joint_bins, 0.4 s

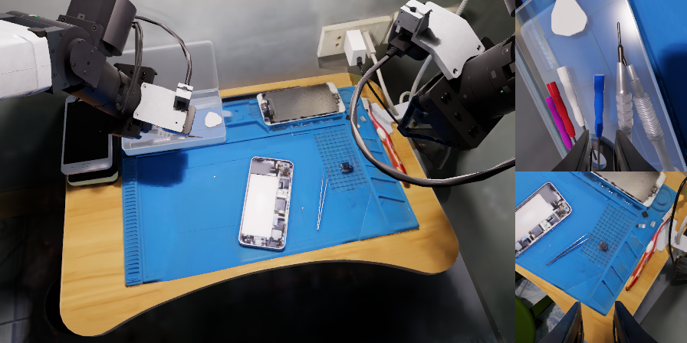R joints 17 81 81 -71 -9 -24, 280 -196 207, 26 24 -94, 68 -74 0, 24. L joints -20 110 76 -35 7 86, 402 144 49, 29 -24 -93, -91 24 -34, 19. Camera 53 2 548, 44 -4 -90, -4 -100 3

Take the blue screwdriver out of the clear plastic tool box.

128 128 128 128 128 128 62 128 128 128 128 128 128 46
